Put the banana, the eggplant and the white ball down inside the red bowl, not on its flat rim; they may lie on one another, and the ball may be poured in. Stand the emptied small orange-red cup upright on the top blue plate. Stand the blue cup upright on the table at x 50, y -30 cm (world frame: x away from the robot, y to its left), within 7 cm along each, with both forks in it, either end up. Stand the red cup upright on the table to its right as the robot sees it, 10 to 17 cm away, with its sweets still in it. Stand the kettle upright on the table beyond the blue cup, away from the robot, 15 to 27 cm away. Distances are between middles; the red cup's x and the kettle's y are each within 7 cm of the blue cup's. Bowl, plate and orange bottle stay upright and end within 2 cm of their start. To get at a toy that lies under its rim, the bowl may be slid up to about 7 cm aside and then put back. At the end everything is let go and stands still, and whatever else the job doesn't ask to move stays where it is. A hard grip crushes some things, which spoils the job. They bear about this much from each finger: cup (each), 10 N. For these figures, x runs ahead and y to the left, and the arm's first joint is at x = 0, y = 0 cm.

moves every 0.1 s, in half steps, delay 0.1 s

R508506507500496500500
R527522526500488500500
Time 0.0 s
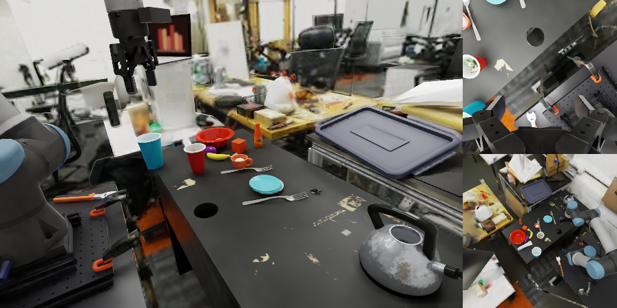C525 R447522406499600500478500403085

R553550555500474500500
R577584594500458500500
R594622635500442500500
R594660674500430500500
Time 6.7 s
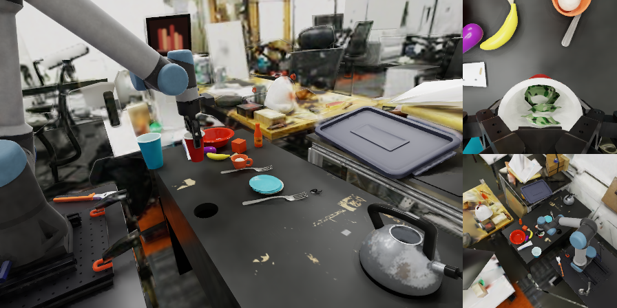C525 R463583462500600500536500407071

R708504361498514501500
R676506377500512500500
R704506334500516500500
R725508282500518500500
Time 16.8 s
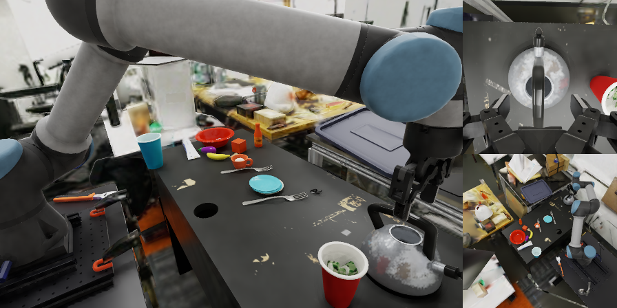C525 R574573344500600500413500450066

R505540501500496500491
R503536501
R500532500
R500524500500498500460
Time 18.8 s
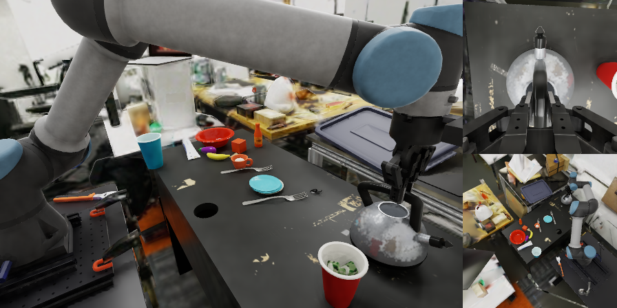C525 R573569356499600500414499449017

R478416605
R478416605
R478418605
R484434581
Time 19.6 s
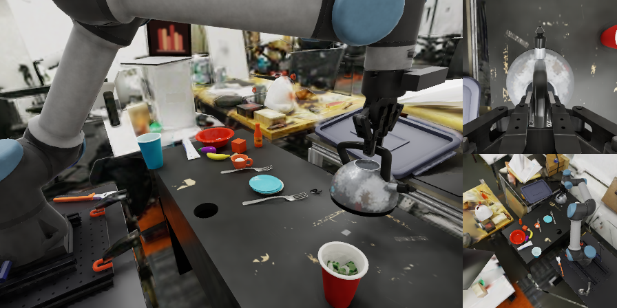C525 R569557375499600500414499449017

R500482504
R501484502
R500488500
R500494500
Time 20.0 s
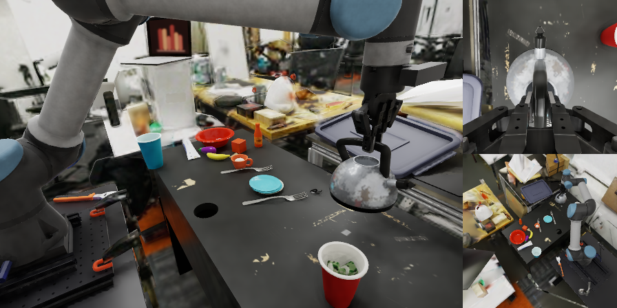C525 R569555376499600500414500449017

hold
hold
hold
R502504499
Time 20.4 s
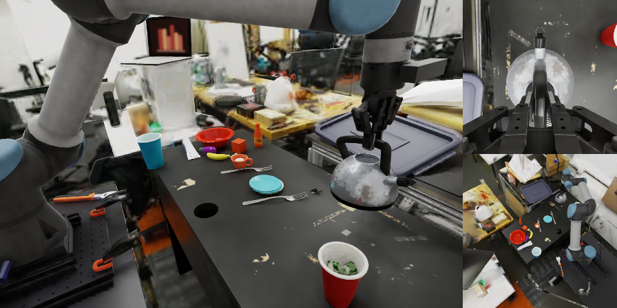C525 R569554376500600500414500449017

R502504499
R502504499
R499504498
R499504498
R499504498
R500504500
R500504500
R500504500
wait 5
R499510505
R497520511
R496530516
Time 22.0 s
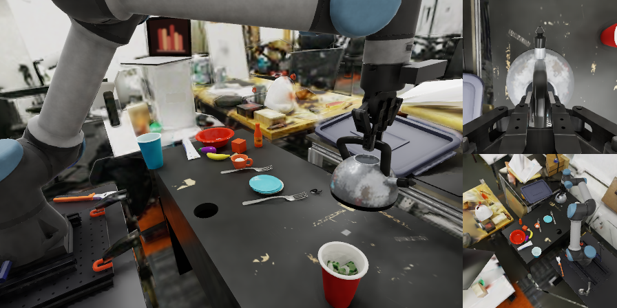C525 R569555376500600500414500449017

R497532518
R496536521
R496540521
R495542524
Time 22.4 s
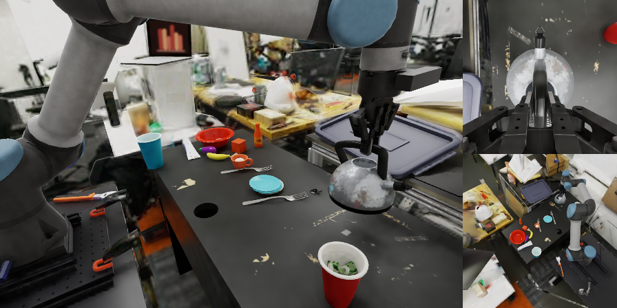C525 R569558378500600500414500449017

R496538521
R494540522
R494542522
R494544522
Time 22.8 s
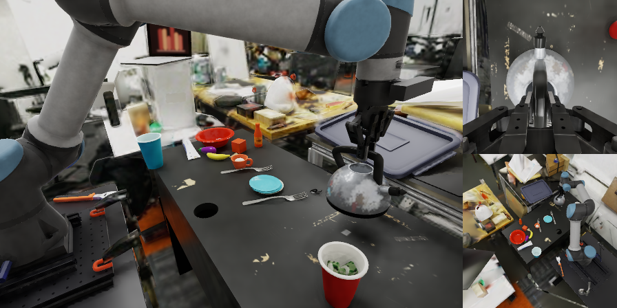C525 R568563380500600500414500449017

R496540521
R496540521
R496540521
R494544522
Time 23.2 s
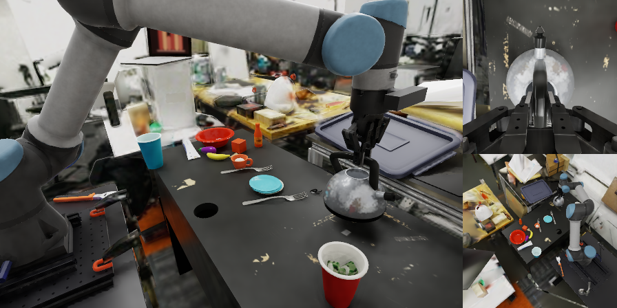C525 R568568382500600500414500449017

R495540519
R495542519
R496542516
R496546516
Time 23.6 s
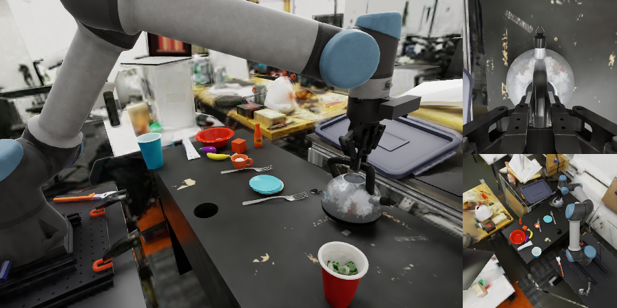C525 R567573385500600500414500449017

R496540514
R497534511
R498528508
R497522506500500500540
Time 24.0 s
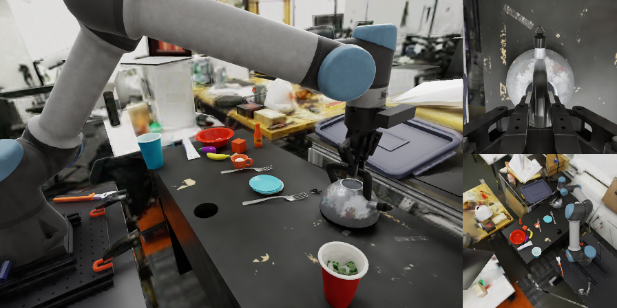C525 R567577386500600500414500449017

R498516504500500500540
R498510504500500500540
R498508504500500500540
R498468504500500500540
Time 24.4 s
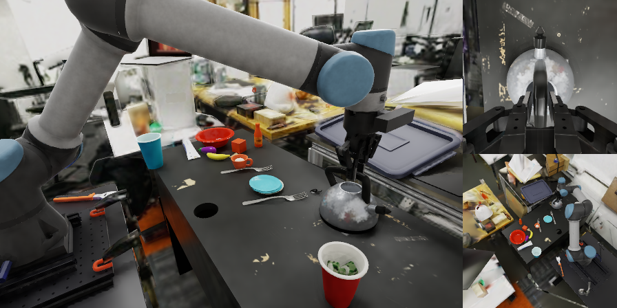C525 R567579386500600500414500449030

R498432504500500500540
R479392512500484500532
R462358522499468498528
R464380521499468498525
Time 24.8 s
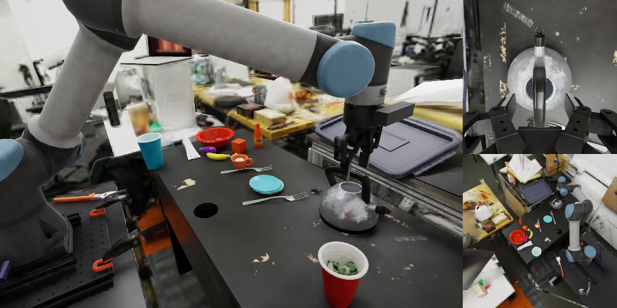C525 R566574387499600500415500447066

R471408517499474498514
R481442511499484498500
R490466506500492500500
R495480503
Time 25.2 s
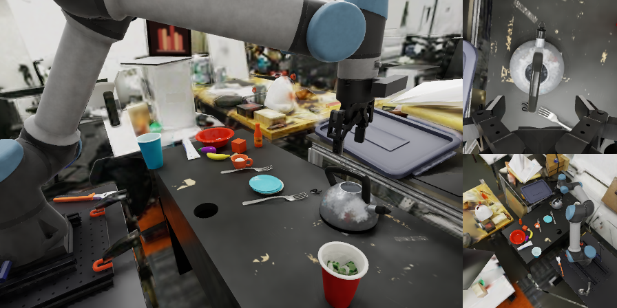C525 R562562389500600500422500438085

R497486502
R498488501
R500490500
R503494501
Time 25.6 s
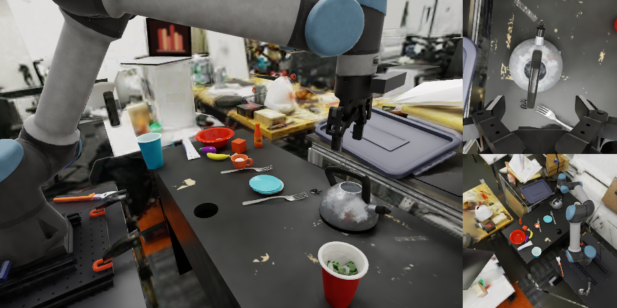C525 R562561389499600500422499437085

hold
hold
hold
hold
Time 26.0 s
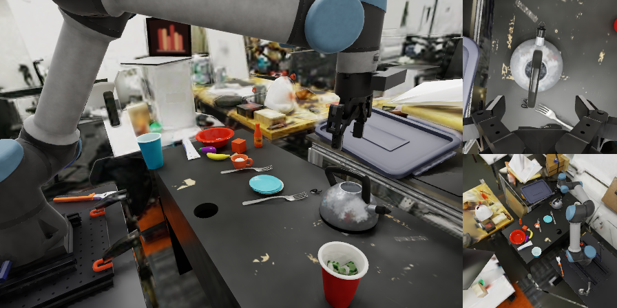C525 R562560389500600500422500437085

R500504500
R500504500
R500504500
R500504500
R500504500
R499504498
R499504498
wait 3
R498504501
R494506506503494501500
R488510516503490501500
R481514527507482500500
R474518538510474501500
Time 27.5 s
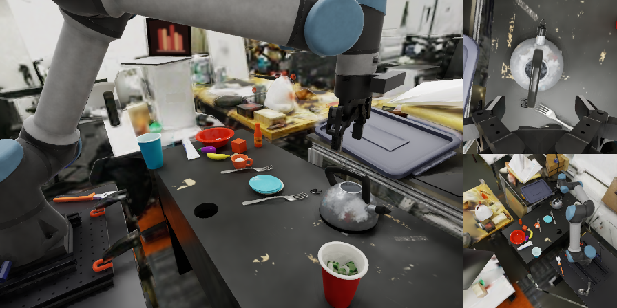C525 R561562390499600501424500435085

R465520551513466502500
R455524563516458500500
R446526575519452501500
R438530584522446499500
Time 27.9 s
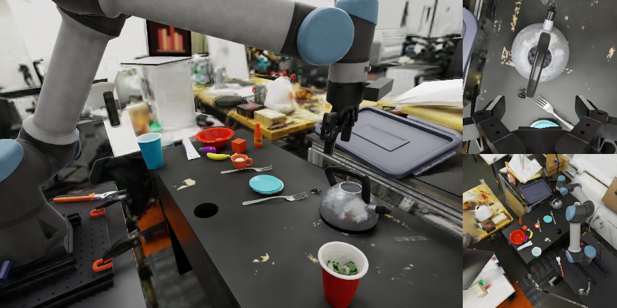C525 R557566396497600507434503425085

R427534593525440499500
R417536601529434497500
R407538607532428495500
R397538613534424492500
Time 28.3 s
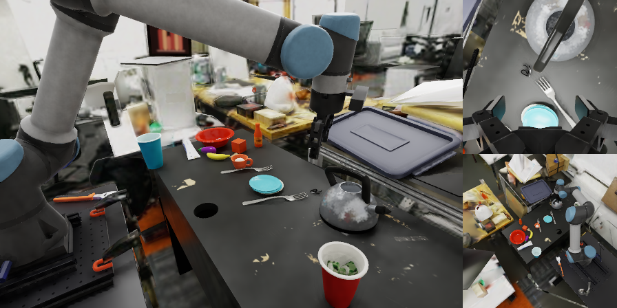C525 R548571407494598516455512411085

R387538616536420491500
R377536619539418487500
R369534622542416485500
R360532622545414481500
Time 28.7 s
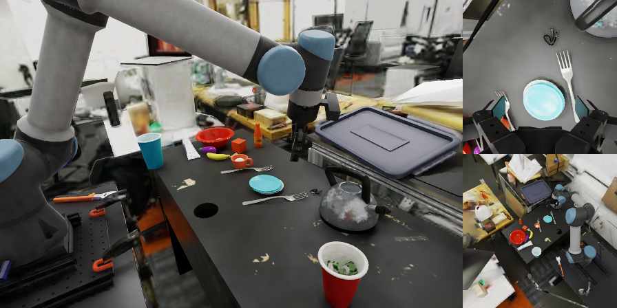C525 R536576419491596527483526405085

R352530623546414480500
R344526622549414476500
R338522619551414473500
R331518616554414469500
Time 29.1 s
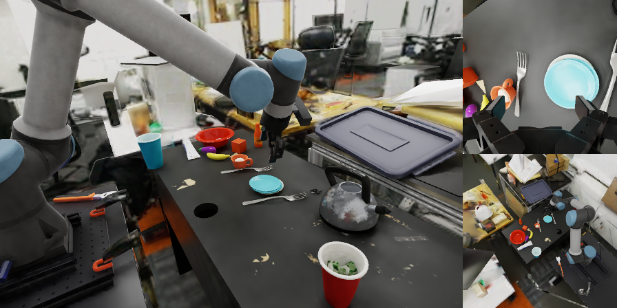C525 R518581434485590541519543412085

R326514610554416466500
R323510605555418464500
R320504600556422461500
R318500593558426460500
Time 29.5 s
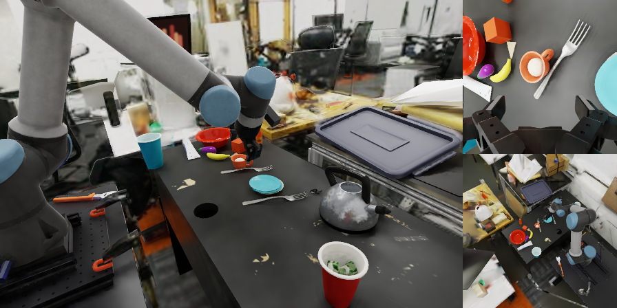C525 R495584449478580556557557440085

R317494587558430457500
R318490580560434456500
R320486572559438454500
R325484564556442454500
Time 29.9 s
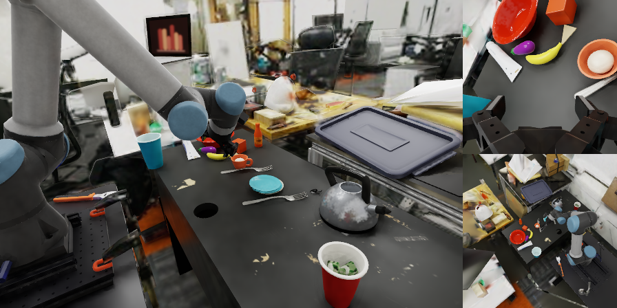C525 R473584459473569567579556475085

R328480558556446454500
R335478549555450455500
R340474544553456456500
R349474539551460457500
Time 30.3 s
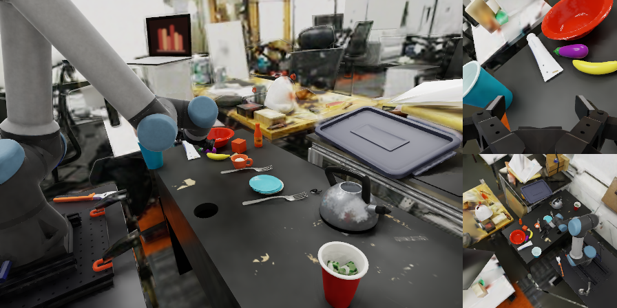C525 R452583466469558575590542505085

R358472534549464458500
R368472528546468460500
R379472522542472462500
R392474516537476465500
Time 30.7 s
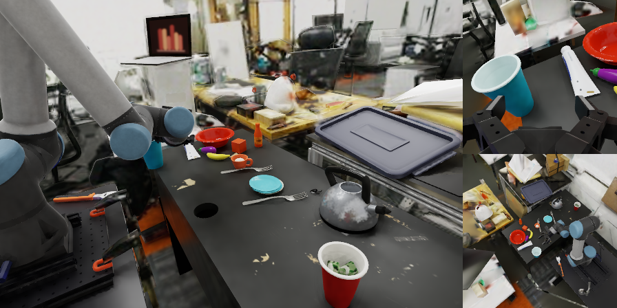C525 R437580470466549581594526524085

R404474514533480469500
R416476511528484472500
R431480508524488477500
R446482506520490482500
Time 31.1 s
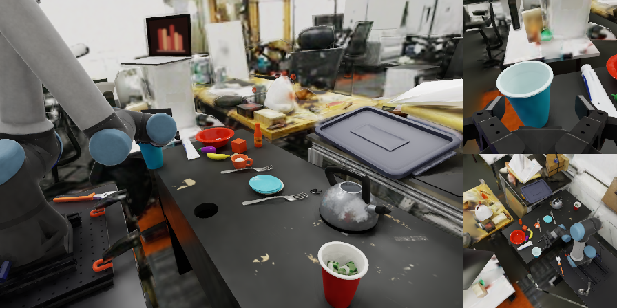C525 R425578471465541584593509535085

R461486504515494487500
R477490504509496492500
R488492503506498494500
R494494501
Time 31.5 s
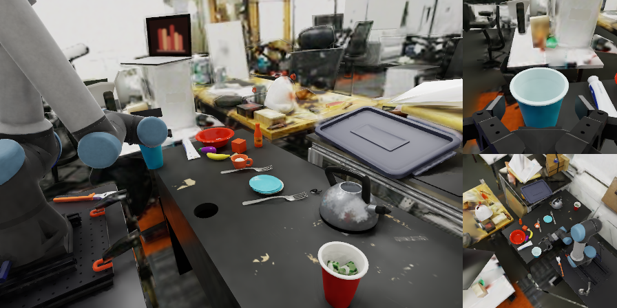C525 R419576472464538585593502538085

R498496501
hold
hold
hold
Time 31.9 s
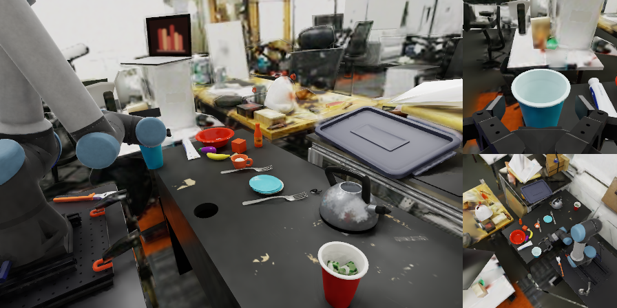C525 R419576472465537586592500538085

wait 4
R500512504
R498522508
R495534512
R495536512
R492540514
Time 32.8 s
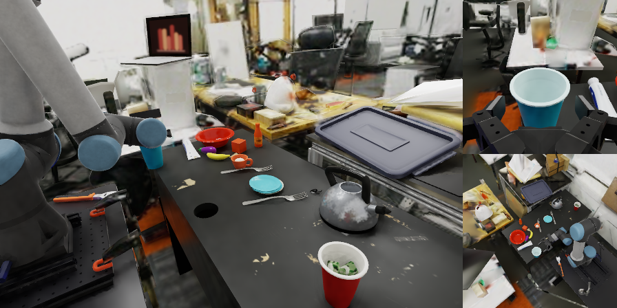C525 R419577473465537586592499538085

R491542517
R489544518
R491542517
R490542519
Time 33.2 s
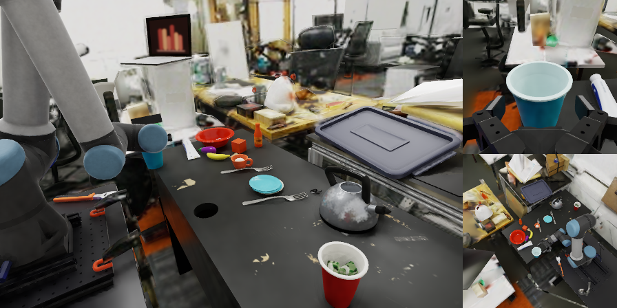C525 R418583475465537586592499538085

R490542519
R490542522
R491538521
R491538524
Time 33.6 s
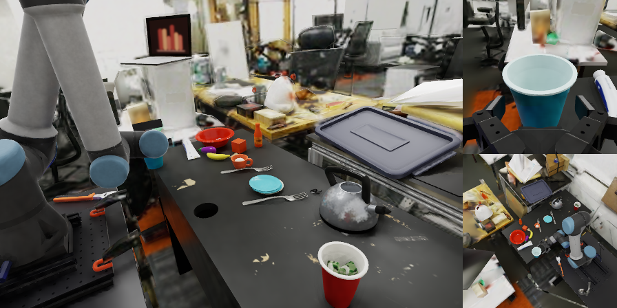C525 R417587477465537586592499538085

R489538525
R488538528
R489534525
R488534528
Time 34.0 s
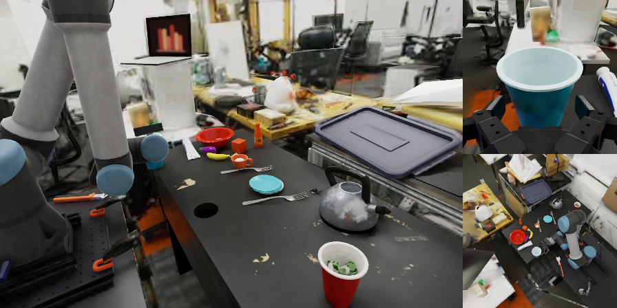C525 R416591480465537586592500538085

R486534529
R487534530
R487532530
R489526525
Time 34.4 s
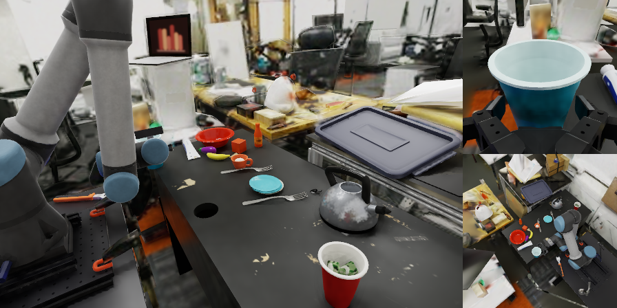C525 R414595483465537586592499538085

R491522521
R494516513498500501495
R496512509498500501495
R499510505498500501495
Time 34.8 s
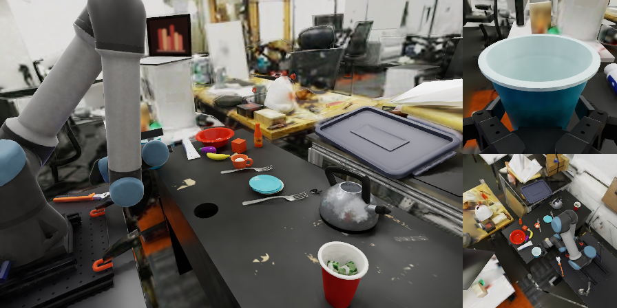C525 R413597486465537586592500538085

R499508503
R498486501
R500466500
R500442500
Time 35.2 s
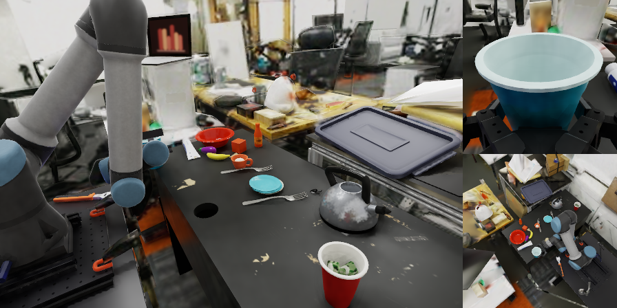C525 R413597487465538586592500538080

R500424500
R516406479
R533392460
R552390438
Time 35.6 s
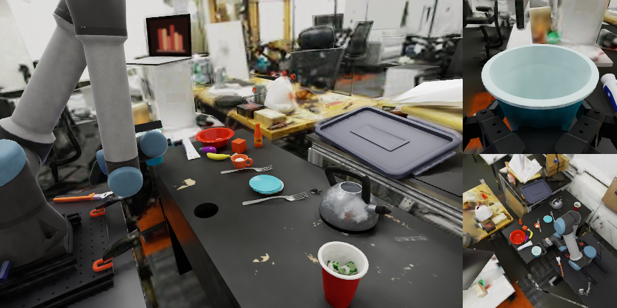C525 R414589486465538586592500538080

R567390420
R553416432
R535442449
R520464467
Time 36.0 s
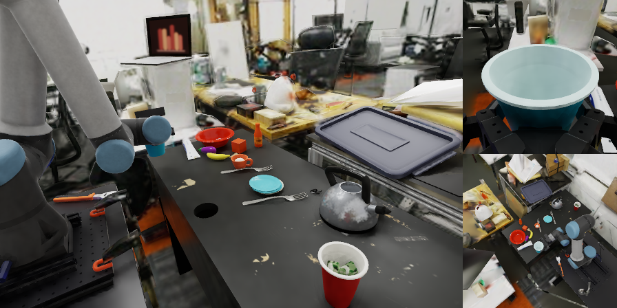C525 R420577479464538585592500538080

R511482482
R507490492
R504496495
R503498498
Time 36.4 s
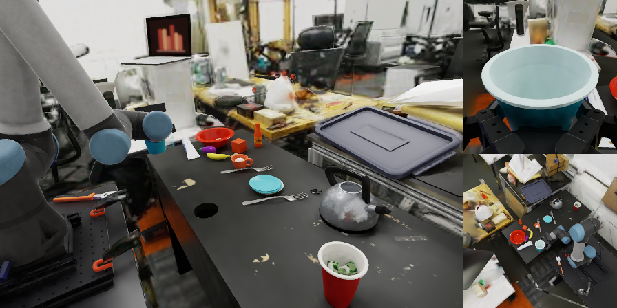C525 R422574476464538585592500538080

hold
hold
hold
hold
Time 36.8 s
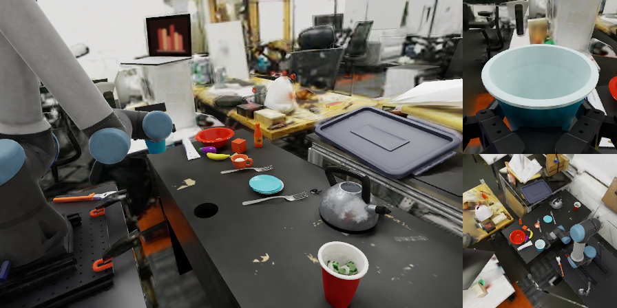C525 R422574476465538586592500538080

R515502498500504500500
R559504487500512500500
R626508466500528500500
R702512434498546501500
R774518390497564499500
R730516402498554501500
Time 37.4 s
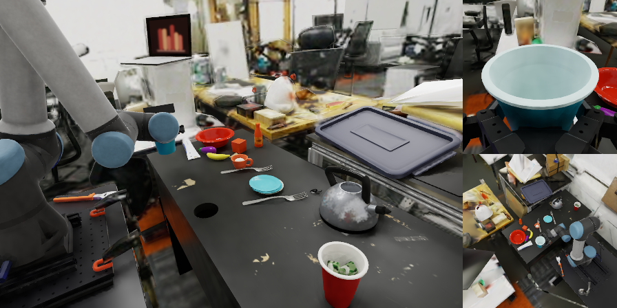C525 R440574471476538589597500526080

R765520356498566501500
R695516385500550500500
R734522330500564500500
R677518363500548500500
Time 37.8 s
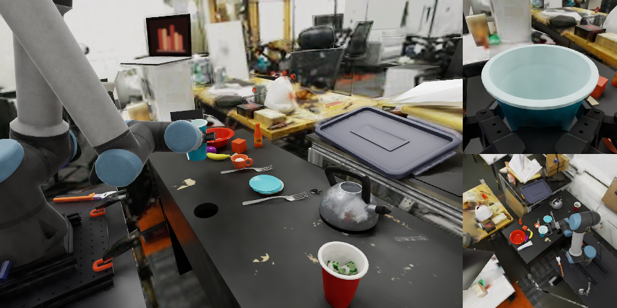C525 R469576456499539592600500501080

R715524300500564500500
R661520340500550500500
R691526274501564502500
R642520321501550502500
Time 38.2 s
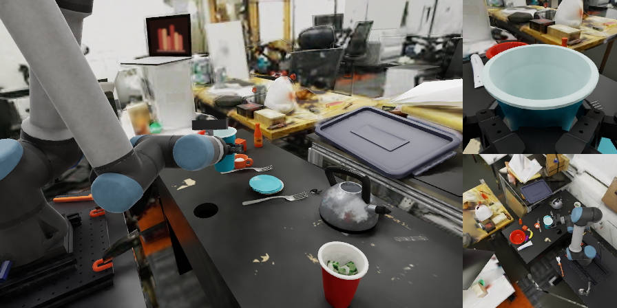C525 R492579435521539590597499477080

R660526257501562502500
R617522310501548502500
R622528256502558499500
R588522313502544499500
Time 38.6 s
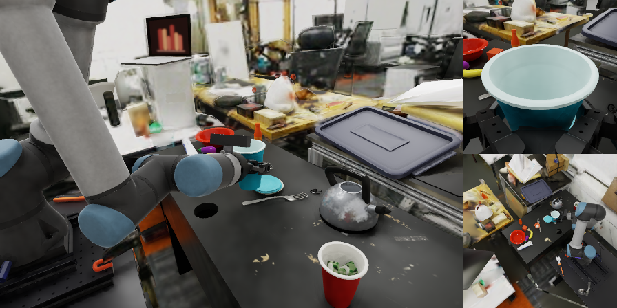C525 R508581412539539584591500458080

R587526272502552499500
R577528257502554499500
R556522306503542501500
R543522314503540501500
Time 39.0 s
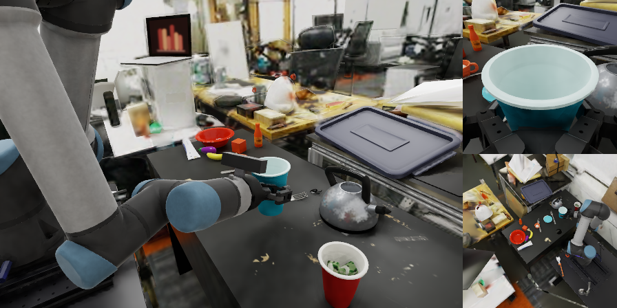C525 R521584382558538572578499437080

R528518357503530501500
R516514400502522499500
R509510439502514499500
R504508467500508500500
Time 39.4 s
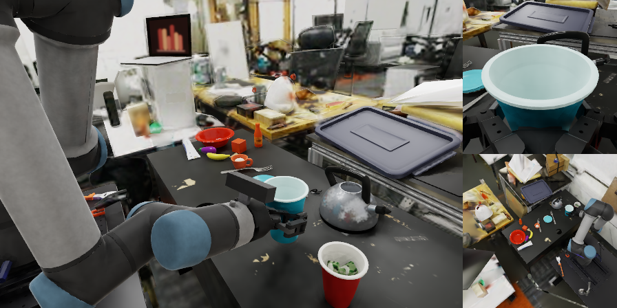C525 R524585367566538565571500429080

R501506486
R500504496
hold
hold
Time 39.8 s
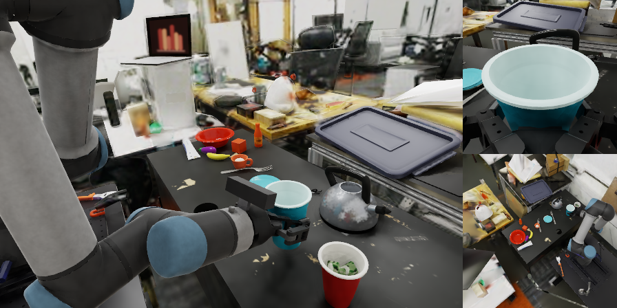C525 R524586364567538564569499427080

hold
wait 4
R500512500
R500524500
R500536500
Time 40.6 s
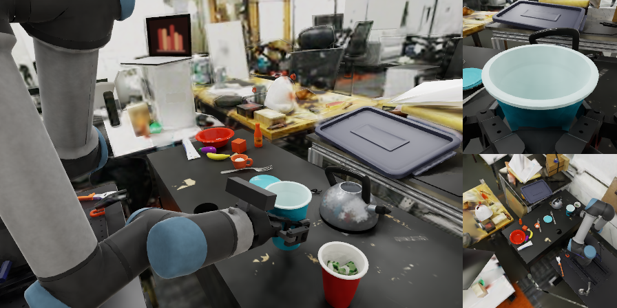C525 R524587364567538564569500427080

R500542500
R500542500
R502542499
R502544499
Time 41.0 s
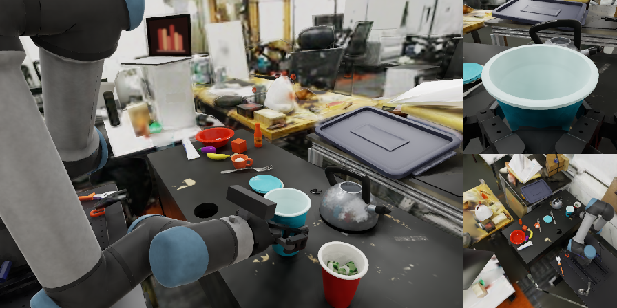C525 R524591364567538564569500427080

R502536499
R502526499500500500505
R502516499500500500505
R502508499500500500505
